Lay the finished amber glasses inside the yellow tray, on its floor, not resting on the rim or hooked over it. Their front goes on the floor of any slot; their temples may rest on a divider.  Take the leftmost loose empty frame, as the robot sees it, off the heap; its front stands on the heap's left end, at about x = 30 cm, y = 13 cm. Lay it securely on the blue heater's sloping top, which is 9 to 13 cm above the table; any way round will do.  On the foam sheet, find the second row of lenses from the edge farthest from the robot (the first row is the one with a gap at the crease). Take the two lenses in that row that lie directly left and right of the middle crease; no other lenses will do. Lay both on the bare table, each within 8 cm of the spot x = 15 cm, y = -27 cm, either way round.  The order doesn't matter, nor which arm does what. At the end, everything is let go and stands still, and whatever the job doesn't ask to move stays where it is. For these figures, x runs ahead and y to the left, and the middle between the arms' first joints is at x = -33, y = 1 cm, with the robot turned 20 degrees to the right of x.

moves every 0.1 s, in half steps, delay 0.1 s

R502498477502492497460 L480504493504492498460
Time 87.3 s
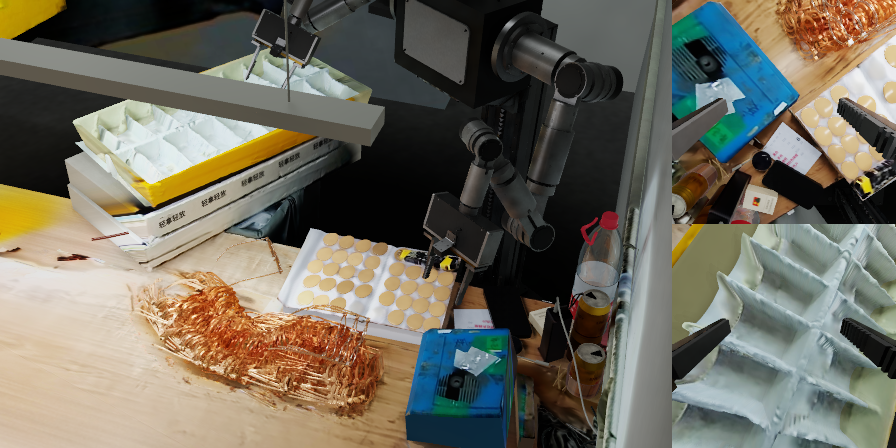C538 R455768738455583467413467536092e467761789 L556789564478596482442502582093e606773590

R506500460506486492460 L461510492510488497460
R508498430509476484460 L434514485514480498460
R510498407511468481460e463464445 L415518479518472496460
R513494392512464479472e464456437 L399518473522468493463
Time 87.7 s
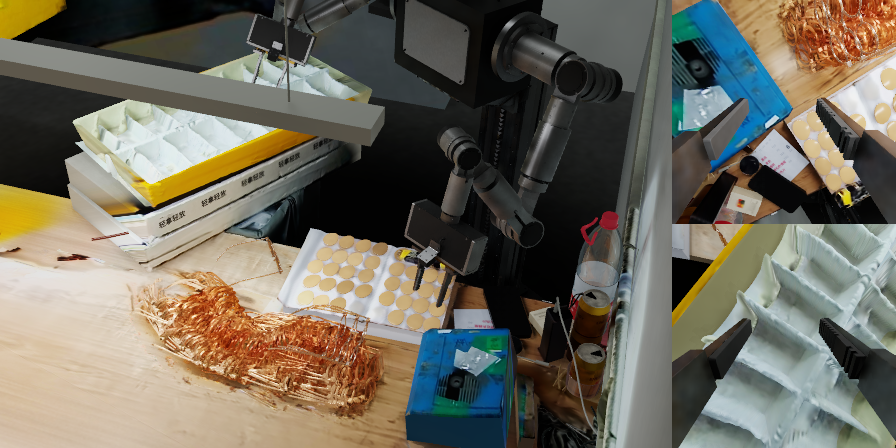C538 R456767726467588465406473521050e463758780 L546792560483598487432498573050e598768589

R511494388513462478485 L393518471522464493476
R512494383513460478494 L390524471521466495489
R512494383513460478500 L392530472521468495500
R513494382513460478500 L417544483515478496500
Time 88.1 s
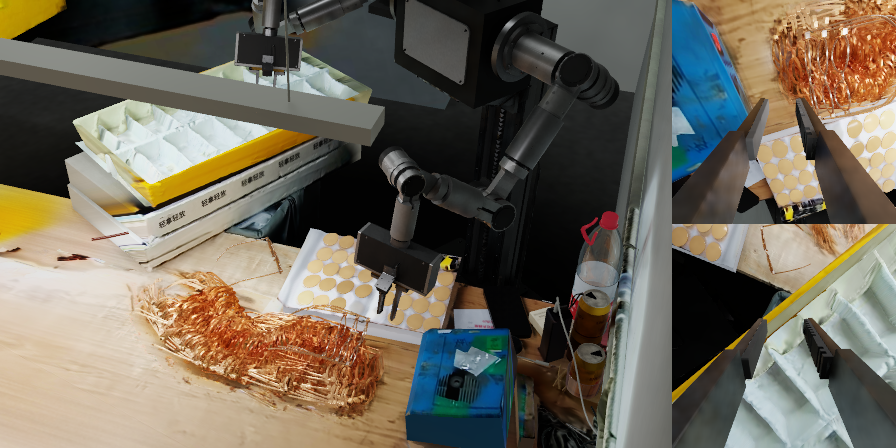C538 R458765702492594467401489491030e458749763 L525797552490599498414492551022e583756587

R515496383513462478500 L441556490511488498500
R517516387514468483500e544474376 L467550498506494499500
R517534390514472488500 L482534502
R523564406513484499500 L493520507
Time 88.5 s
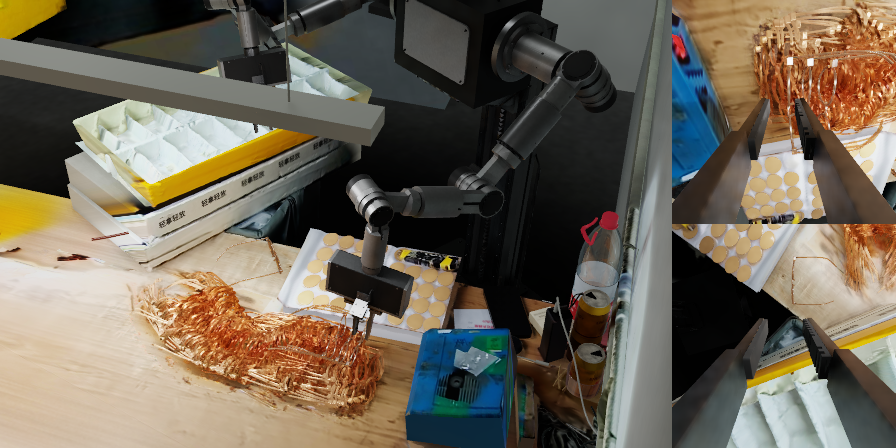C538 R460767674514597478408505462029e463741740 L514807549491600503409490541021e576747585

R526586418511494508500 L497508508
R522602437510502517500 L498502506
R520610451508510523500e566552476 L498502506
R520614458507512525500e573558480 L498502506
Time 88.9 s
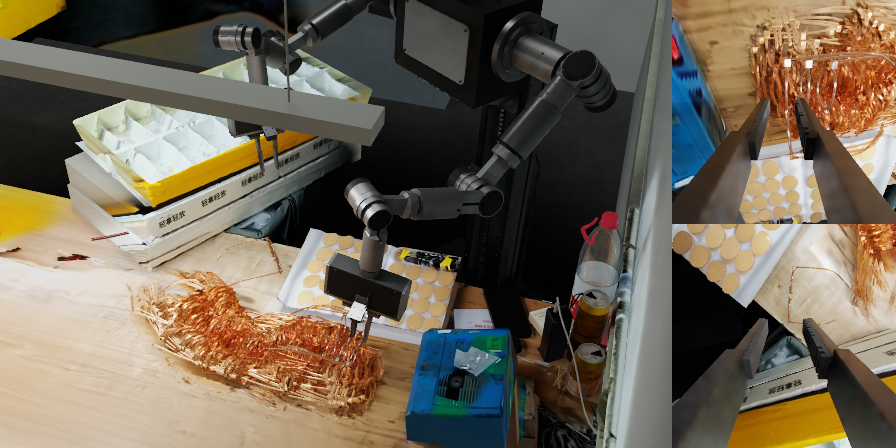C538 R464786659502599485407496463029e476746728 L514808549491600504409490541021e576747586

R521614456505512523500 L500502507
R521616456505512523500 L499502504
R522614459507512525500
R521600463507510522500
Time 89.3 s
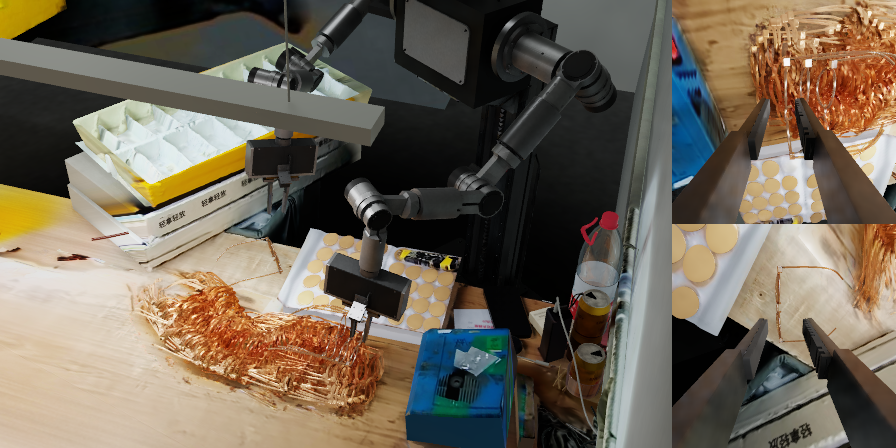C538 R467807650485598488406482471029e488753724 L514809550491600504410490541021e576747586

R519588467504508518500
R513564478504506512500
R509542487503504510500e540500482
R505522496e527502490
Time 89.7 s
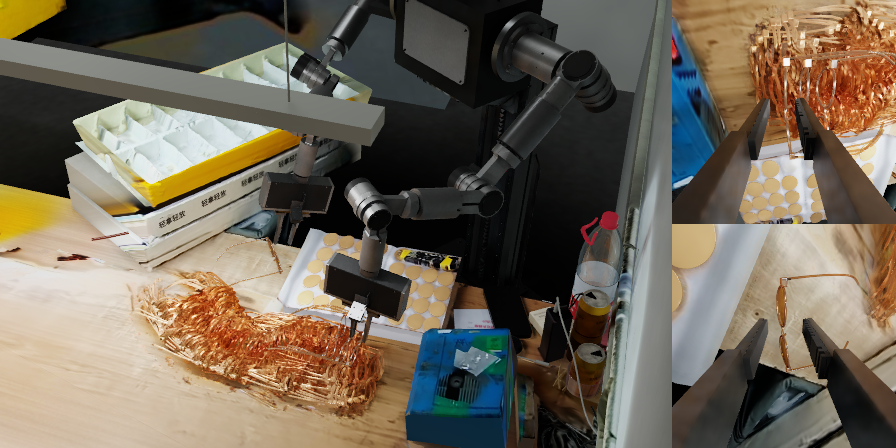C538 R470823642472596492407471476029e498754719 L514809550491600504410490541021e576747586

R508510503
R502504504
R501502506
R501504506
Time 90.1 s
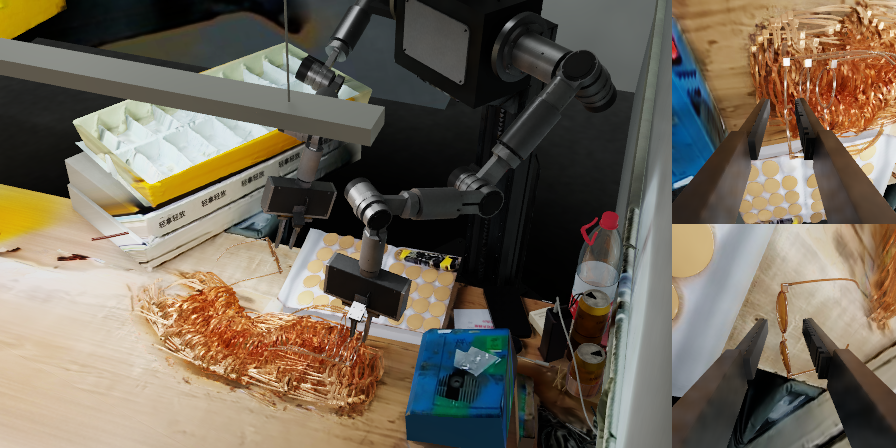C538 R471824642472596492408471476029e500754718 L514809550491600504410490541021e576747586

hold
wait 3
R494520498 L494518501
R488538499 L490536500
R484550498500498500500 L492550501
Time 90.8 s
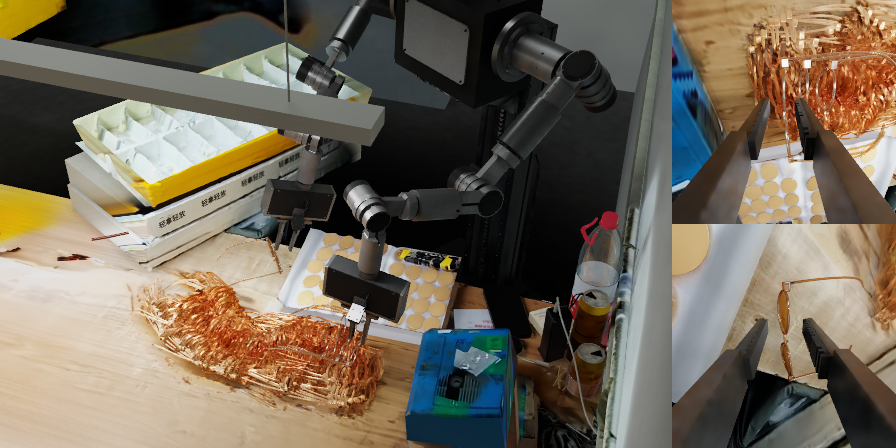C538 R469828643472596492407471476029e500754718 L512812550491600504410490542021e576747586

R482558497 L493556503
R487544498 L496544502
R491528499 L497528500
R496514499500498500471 L499514502500500500479
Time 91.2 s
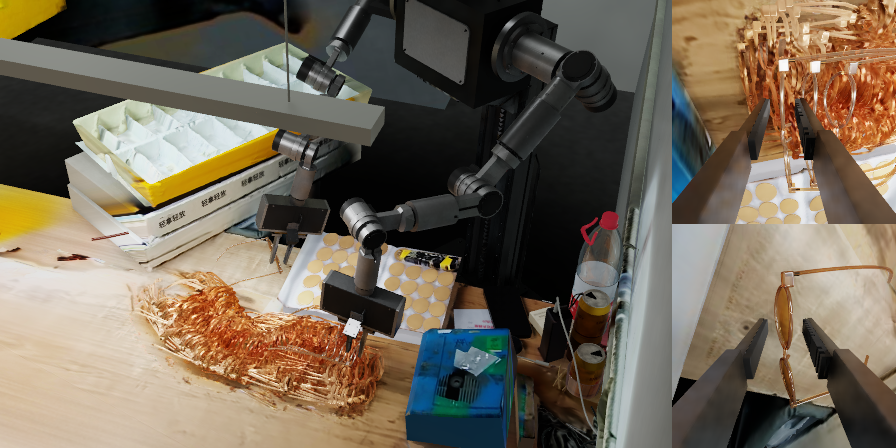C538 R467838643472596492407471476029e501753717 L511821550491600504410490542021e576748587

R498504499500498500471 L500504500500498500479
R501500498500500500481 L500500500500498500489
R500500500500500500494
hold
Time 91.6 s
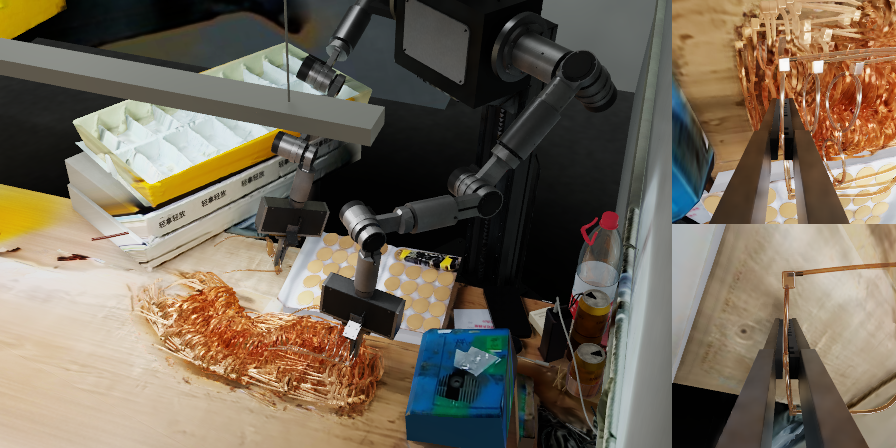C538 R466839643472596492408471475004e501753717 L511822550491600504409490541003e576748587

hold
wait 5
R506478499 L501486498
R510456497 L501472498
R511426495500494500497 L504458498500502500497
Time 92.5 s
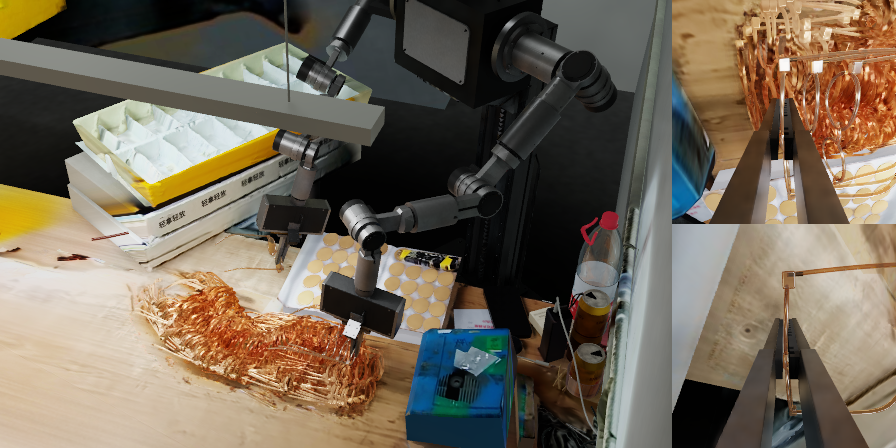C538 R468836642472596492408471474004e501753717 L512821551491600504409490541003e576748587

R511406498500490500497 L505448496500504500497
R504390501499484502497 L518442488500518497497
R498382503498478503497 L531440480500530497497
R495378504498476503497 L540446475500538497497
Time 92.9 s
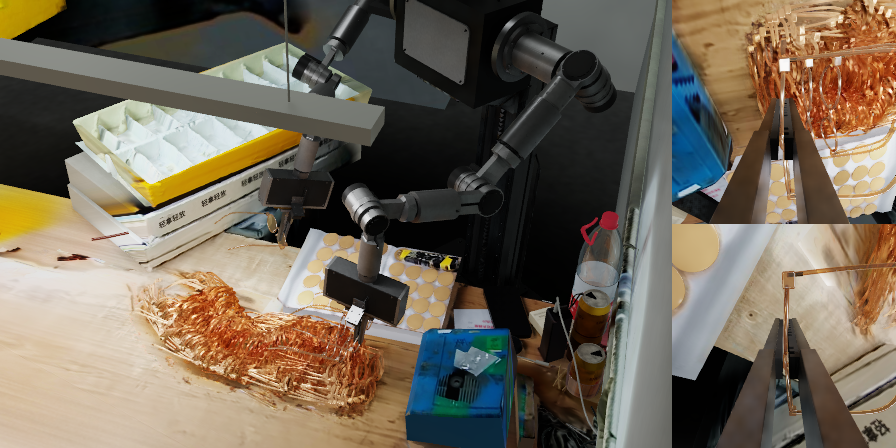C538 R469815642472595489411470466004e497752718 L514810549493600505414491550003e576746584

R495378504499476502497e484476491 L544454472498544496497
R494378501498476503497e489470485 L545464471498544496497
R496378502498476503497 L545474471499544494497
R491378509498476503497 L548486470499544494497
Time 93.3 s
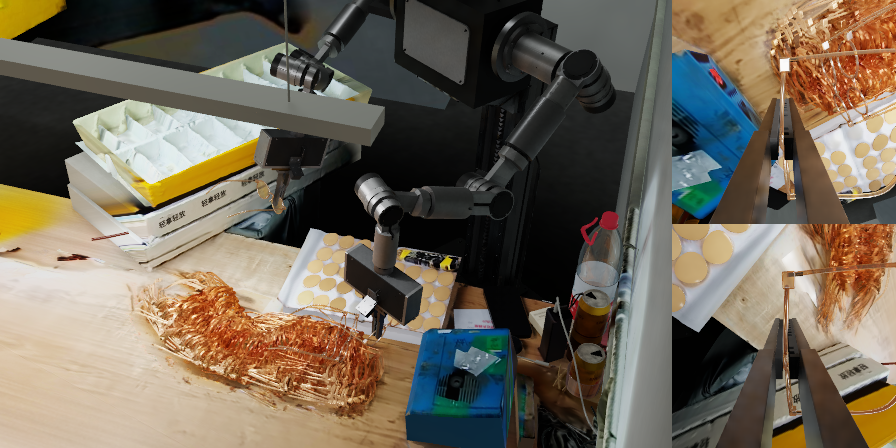C538 R468789642473595483419468450004e492748717 L524801544497600505434494575003e580743578

R488378514498476503497 L548492470499544494497
R461404541498482503497 L548502470499544494497
R439430565497486505497 L548508470500546497497
R422472582497496505497 L548510470501546496497
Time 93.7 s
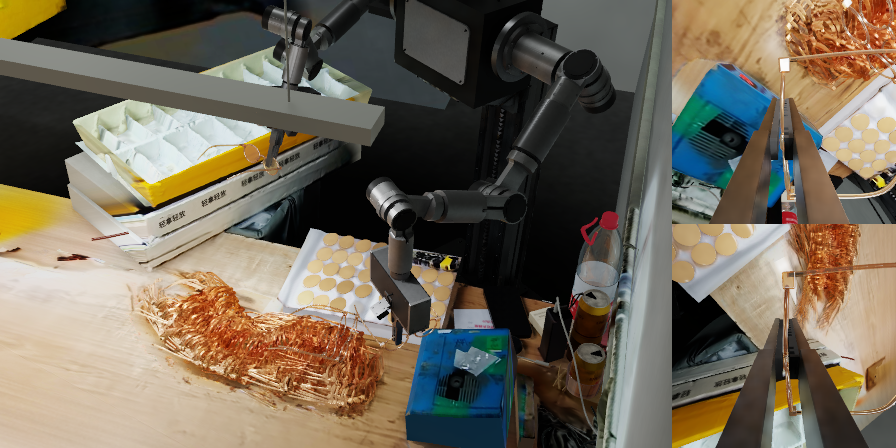C538 R463766648474594476430465438004e485741718 L533799537502600504463497593003e585742572

R417500589e463540555 L548510470499544494497
R417514593498502503497e469544561 L548510470498544496497
R417518593498504503497 L551512470499544494497
R417518593498504503497 L547510472499542494497
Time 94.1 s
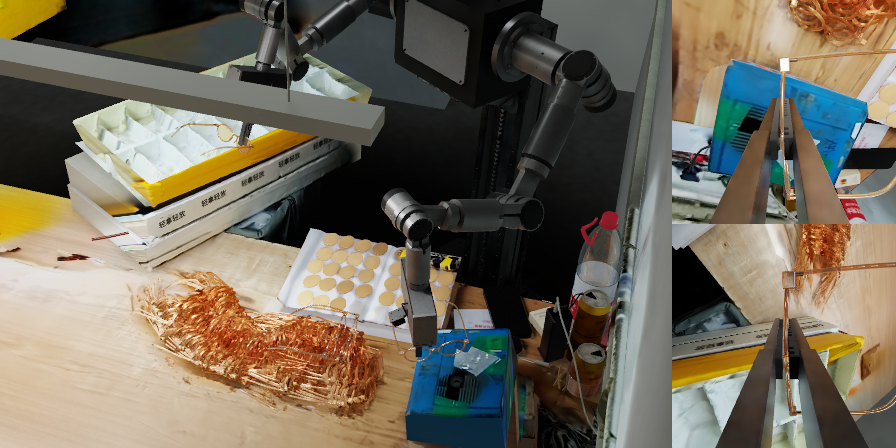C538 R444766669471592474431461439004e475748731 L545802530508600502501498600003e594743567

R416516590498504503497 L543508474498538496497
R425514582498504503497 L535508478500532497497
R435514571 L530508482500526497497
R454510551499502502497 L521504488500518497497
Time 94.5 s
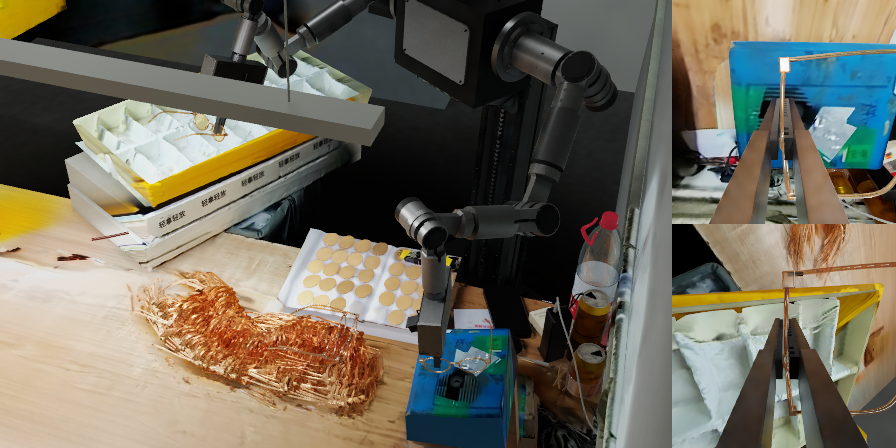C538 R428769686468591473431458441004e469752744 L552803525510599499526499596003e599743564

R470506535e499514522 L516502492500512497497
R486502517e504510508 L506502495500506500497
R497502505
hold
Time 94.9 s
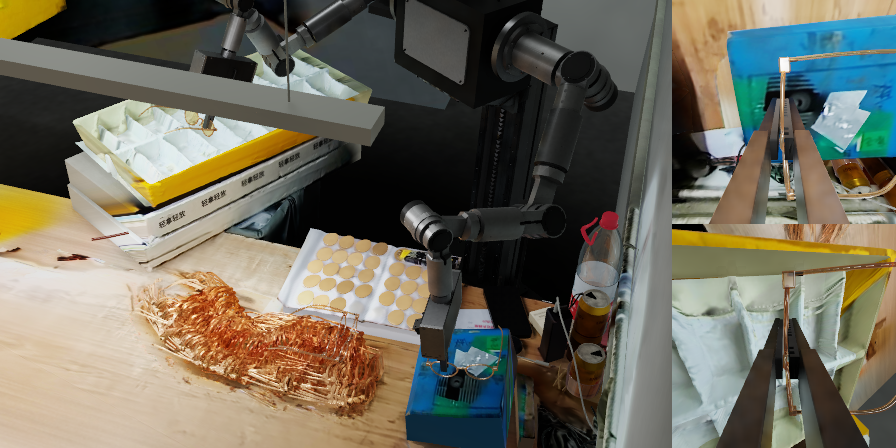C538 R424769691467591473430458442004e467754748 L554804524511599498531498595003e601744563

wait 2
R490522500 L499510502
R481542499499502502497 L497520500
R478564499 L496528499500502500497
R480576498 L496532499
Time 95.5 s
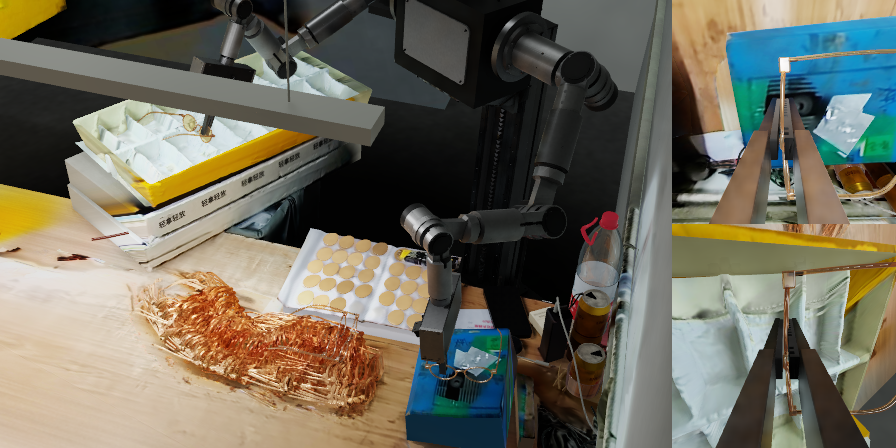C538 R422775690467590472430457443004e469757750 L554806524510599498532499595003e602744563

R488576499 L498526499
R498568499 L500518500
R500546500 L498512499
R500528500 L498510499
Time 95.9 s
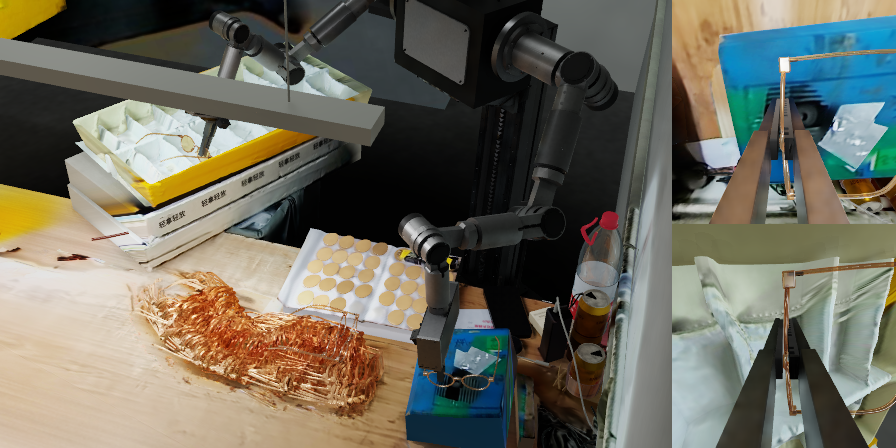C538 R420791690467590473430457443004e474764755 L553811524510599498532498595003e602746564

R500514500500500500514 L500506500500500500519
R502504501500500500508 L501502498500500500519
L501500498500500500513
hold
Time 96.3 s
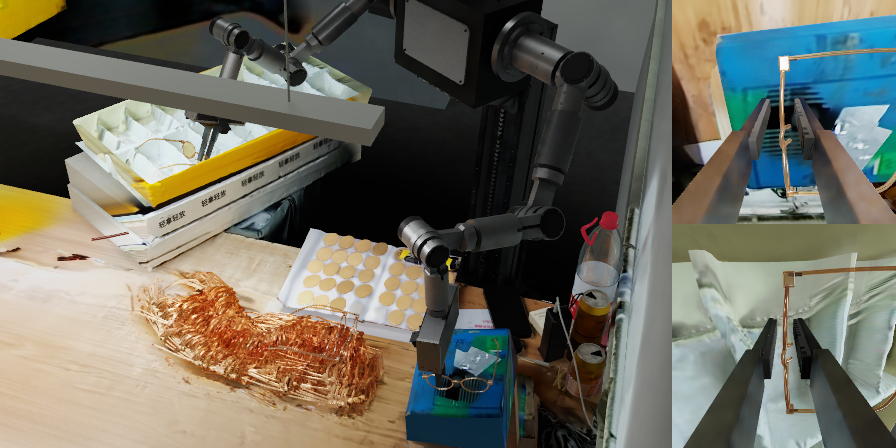C538 R419792689467590472430457443013e475765756 L553812524510599498532498595021e602746564

hold
hold
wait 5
R505482506 L497478500
R512464511 L494456501
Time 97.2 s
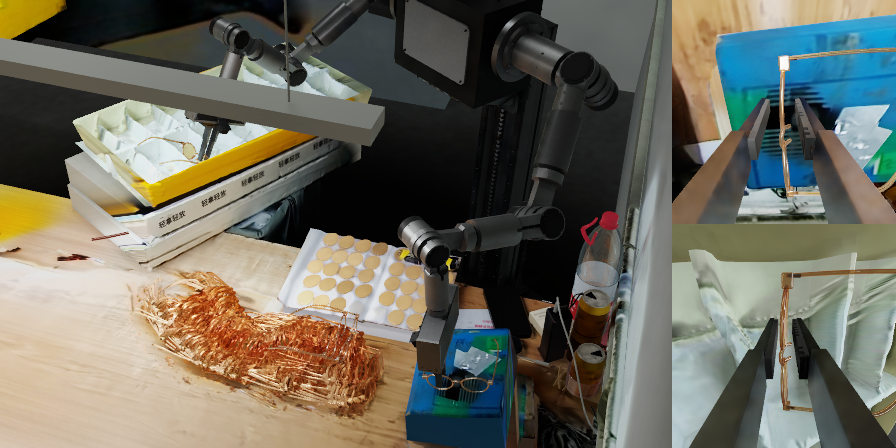C538 R420792690467590473430457443012e475765756 L553812524511599498532498595021e601746564

R517446514 L488440524499508502532
R519436518 L482432546500512503532
R518426523 L477460581504522505522
R519420526 L473490611504530508509
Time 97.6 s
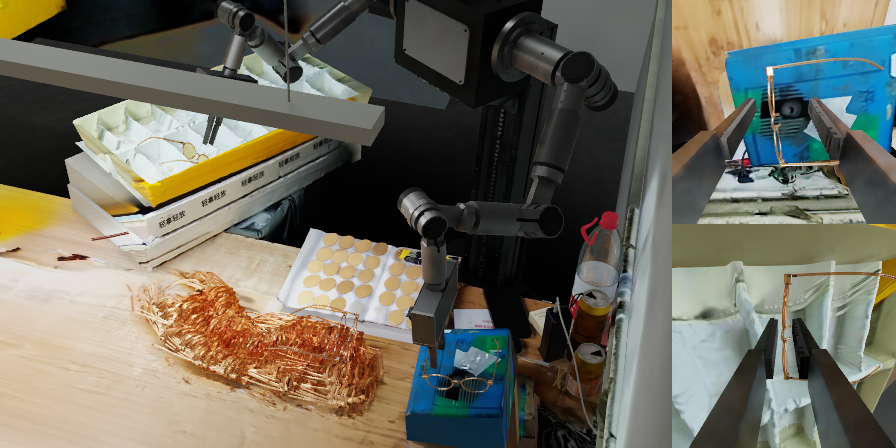C538 R424780694467590473431457442012e472762754 L550800531509600497539499592049e601746564

R513438519 L476504623504532508500
R509458511 L475504622503532507500
R505480506 L475512622504530505500
R502492501 L475518622504528505500
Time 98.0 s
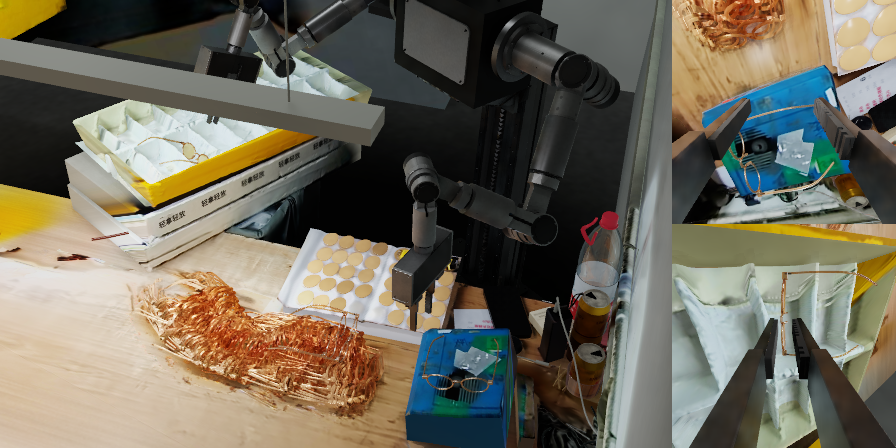C538 R426769697467590473431457442012e468757752 L544800556503600498559500581053e600755572

L475532617502526504500
L476544613502526504500
L478554607502522501500
L478562604500518500500
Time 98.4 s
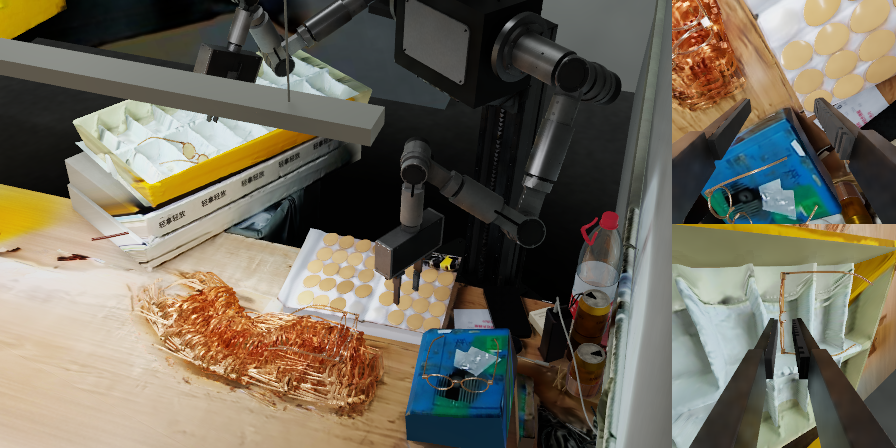C538 R426768697467590473431457442012e467756752 L538808583500600499575500566053e598764582

L480558591500516500500
Re508502489 L484552582500514500500
Re509504487 L488538558500510500500
L492526539503508500500
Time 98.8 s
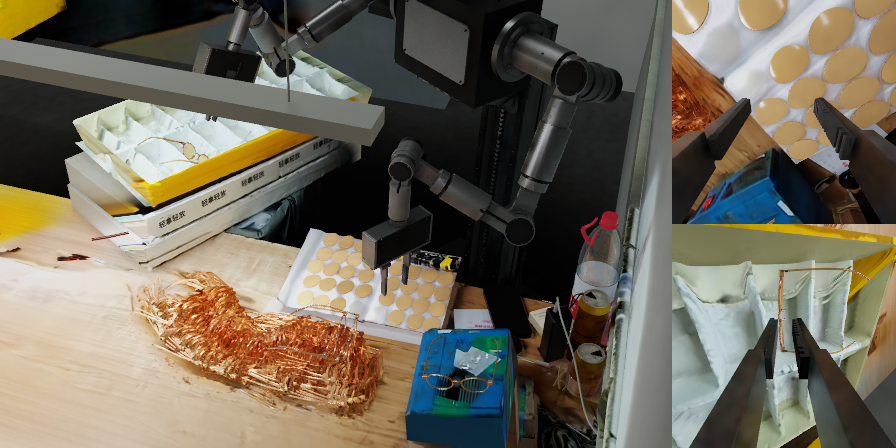C538 R426768697466590473430457443012e468756751 L535819600500600499582501558053e597769590

L496512517
L499502504
hold
hold
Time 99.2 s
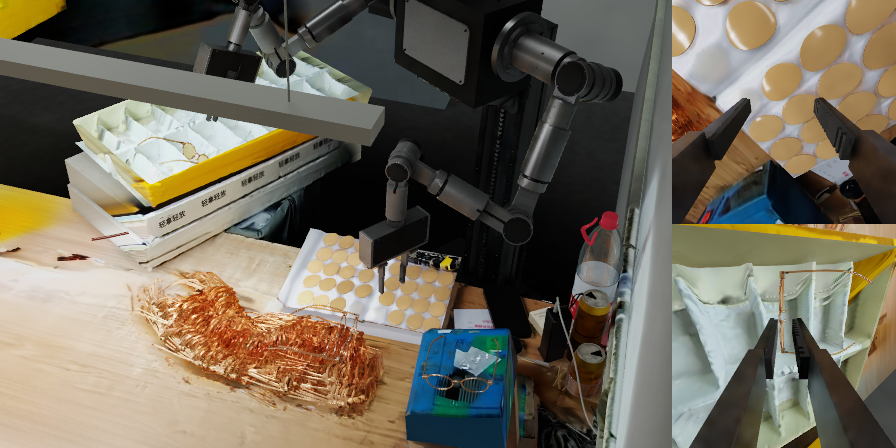C538 R426768697466590473430457443012e468756751 L534820601500600500582500557053e597770592

hold
hold
hold
L498520503
L495538507
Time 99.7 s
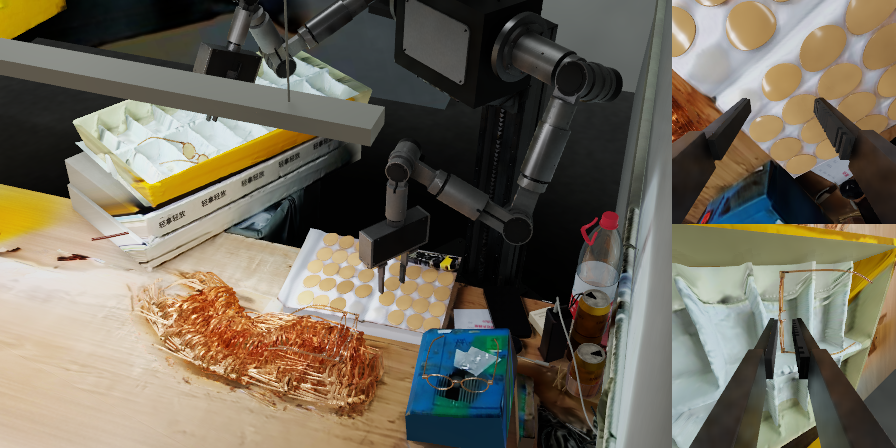C538 R426768697466590473430457443012e468756751 L534821602500600500582500557053e597770592

L496546509
L494546508
L495532507
L496518502
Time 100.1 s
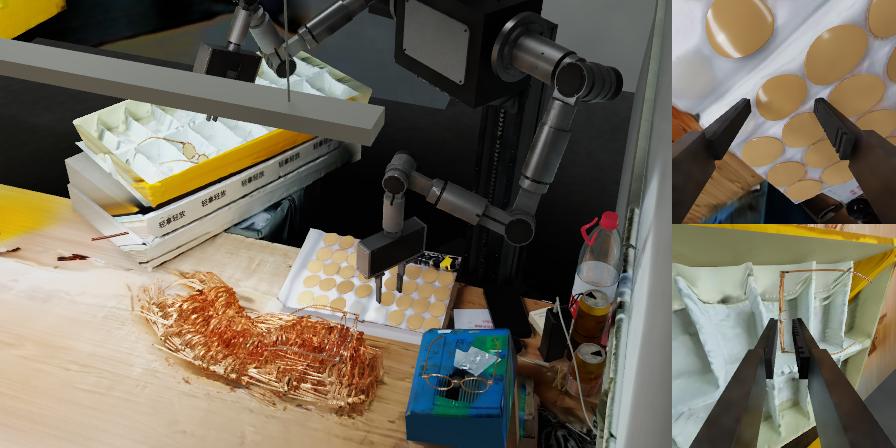C538 R426768697466590473430457443012e468756751 L533830603500600500582500557053e598772594

L497510500
L497508500
L497506500500500500472
L500502500499500502472
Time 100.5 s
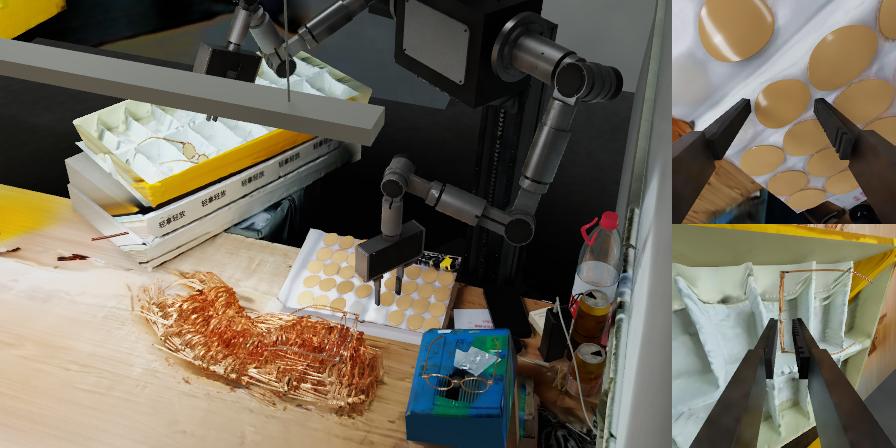C538 R426768697466590473430457443012e468756751 L532832604500600500583500557046e599772594

L503502507500500500480
L502498501500500500482
L500500500500500500482
L500500500500500500482
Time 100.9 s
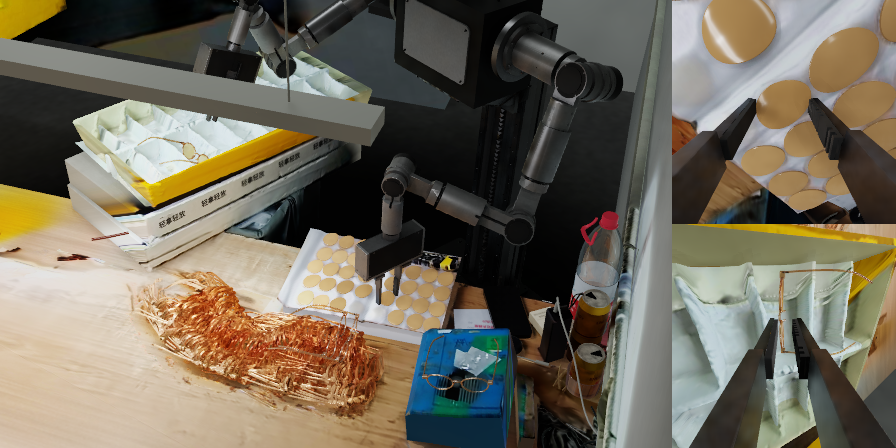C538 R426768697466590473430457443012e468756751 L532832603499600499582501557043e598772594

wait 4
L499476502
L498452503
L465444522504490505490
L434446541507482510490
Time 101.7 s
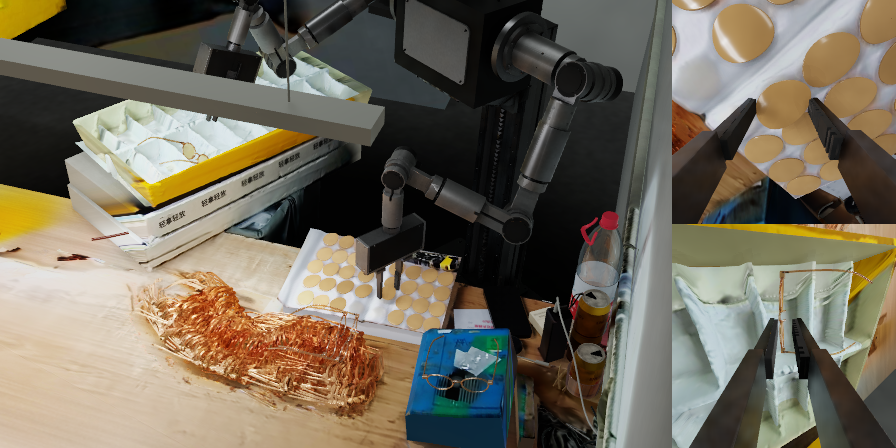C538 R426768697466590473430457443012e468756751 L531826605499600500581501558043e596771595

L408464560511474515490
L395484568513470519490
L390492572515468520490
L390492572515468520490
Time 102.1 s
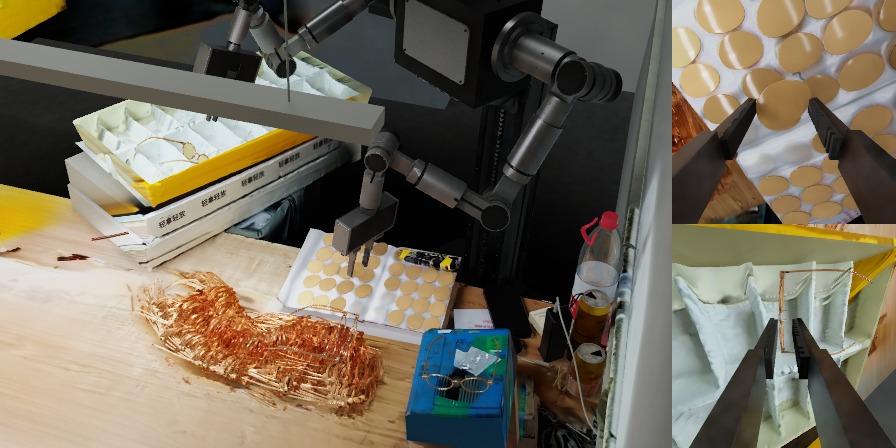C538 R426768697466590473430457443012e468756751 L509820619485598508565504575043e585768605

L390492572515468520490
L389490573515468520490
L389492573513470519490
L389494571513470519490
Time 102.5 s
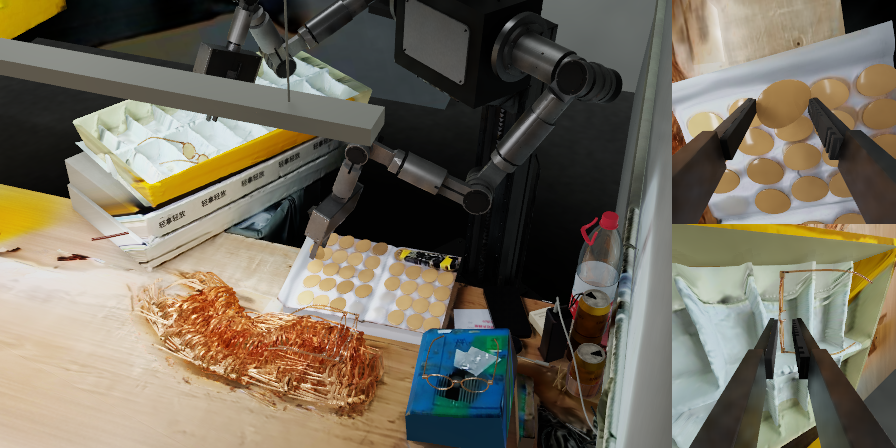C538 R426768697466590473430457443012e468756751 L489819632470595513547503588043e578766616

L392516566513470519490
L397538562512470521490
L412560551508474520490
L427576541504478518490
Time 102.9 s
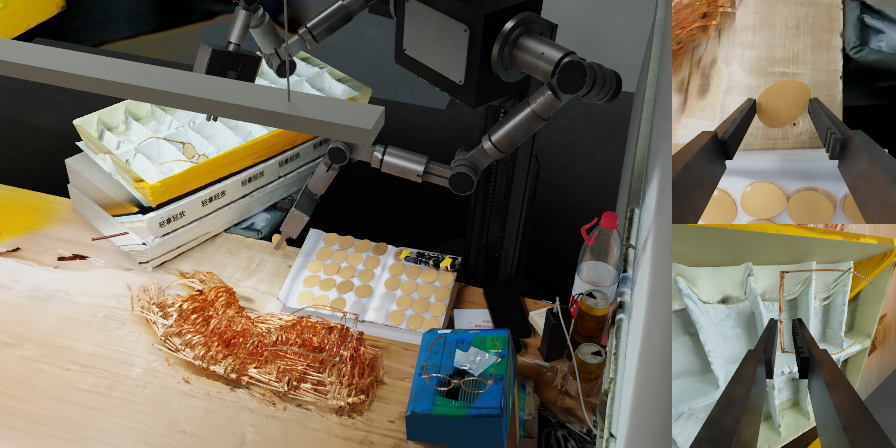C538 R426768697466590473430457443012e468756751 L464826647451587512524500597043e572761628

L460568525502486511490
L487552515501494506490
L502538504e499500492
L510528500e503506485
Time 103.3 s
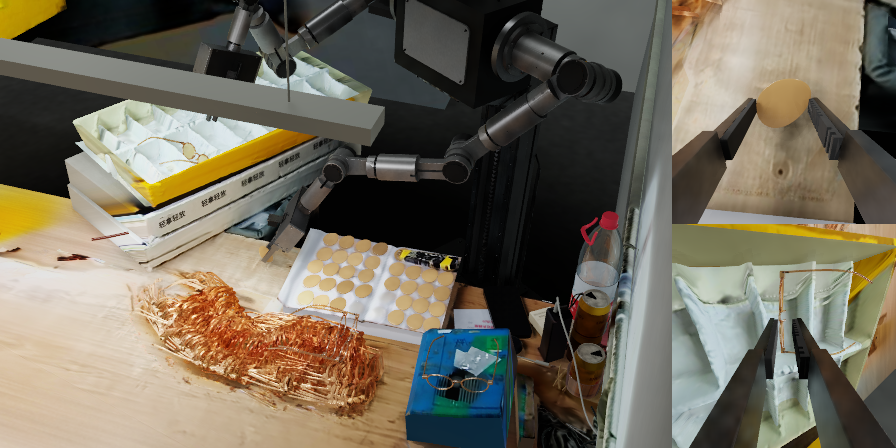C538 R426768697466590473430457443012e468756751 L460839650447584509517500599043e570759632

L506514499500500500514
L500504500500500500514
L500500500500500500509
hold
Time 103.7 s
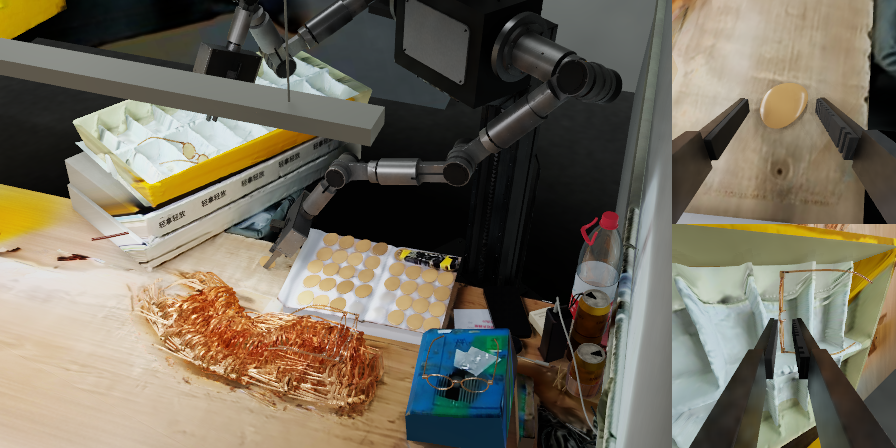C538 R426768697466590473430457443012e468756751 L460840650447584509517500599056e570760631

hold
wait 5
L506480499
L511458498
L533440484497506493500
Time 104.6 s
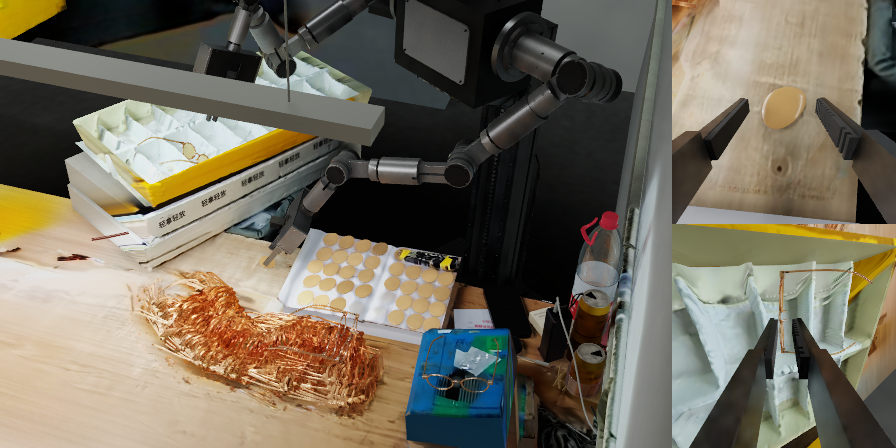C538 R426768697466590473430457443012e468756751 L461835650446584509516500599056e572761629

L551428473496512488500
L570436454493520478500
L584446440489528470500
L590454432488534469500e488480430
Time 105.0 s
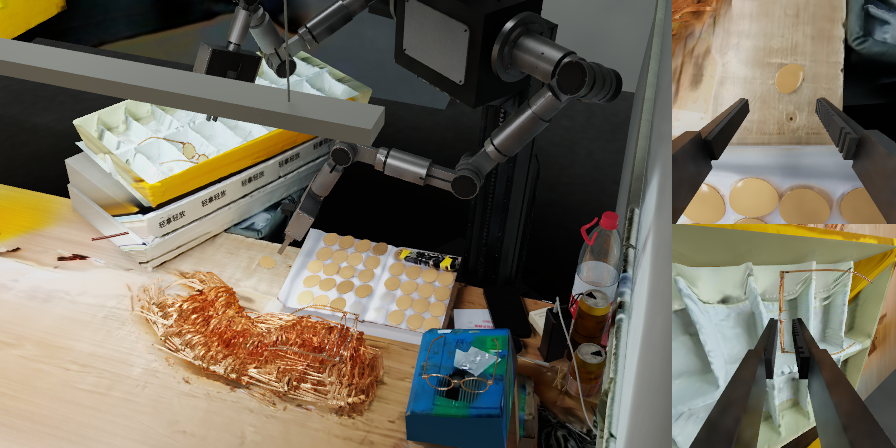C538 R426768697466590473430457443012e468756751 L475822641462592511531502595056e574763621

L593462431488536469500e493478431
L597478426485538472500
L597488429485540477500
L603496428483540478500
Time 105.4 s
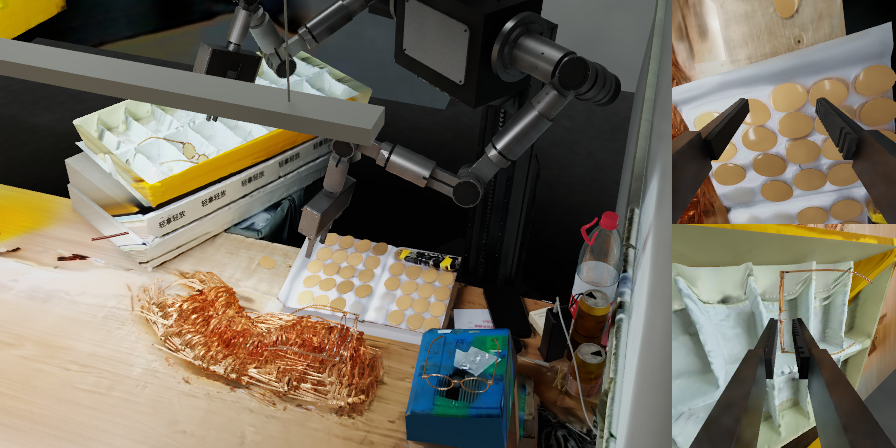C538 R426768697466590473430457443012e468756751 L493817628482598510554502584056e573760610

L601500430482542480500
L588506438486536482500
L577510447489528485500
L553516464494516491500
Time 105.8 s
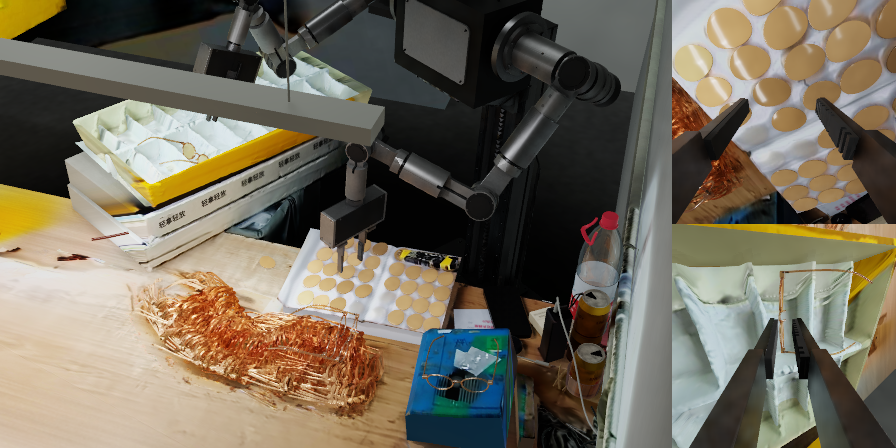C538 R426768697466590473430457443012e468756751 L512817615497600501576501565056e579761599

L532522476498504496500
L514514490
L504504498
hold
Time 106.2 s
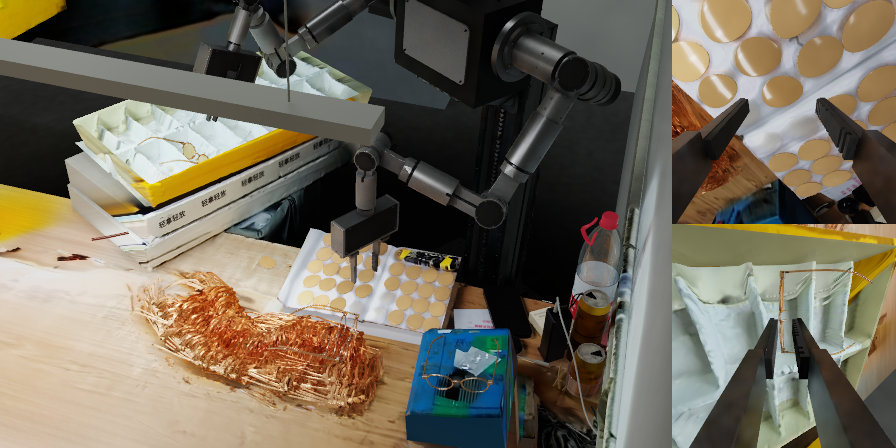C538 R426768697466590473430457443012e468756751 L519820610501600499578500562056e583763596

hold
L501520498
L503538500
L502546501
L502548501
